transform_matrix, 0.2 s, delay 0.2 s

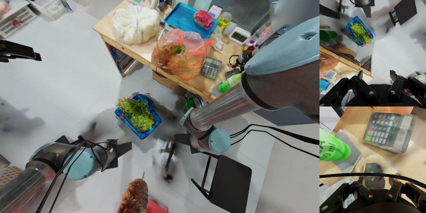R 413 -633 35, 1 0 -100, 99 -16 1, 87. L 370 378 346, 48 0 -88, 2 100 1, 88. Camera 70 1 650, 26 -10 -96, -15 -99 6
right matrix: 0.159 0.987 0.006 0.413 0.987 -0.159 -0.005 -0.633 -0.004 0.007 -1.000 0.035; gripper: 0.087
left matrix: -0.876 0.022 0.482 0.370 0.027 1.000 0.002 0.378 -0.482 0.015 -0.876 0.346; gripper: 0.088

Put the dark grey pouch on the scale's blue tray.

right matrix: 0.159 0.987 0.006 0.413 0.987 -0.159 0.001 -0.633 0.002 0.006 -1.000 0.031; gripper: 0.035
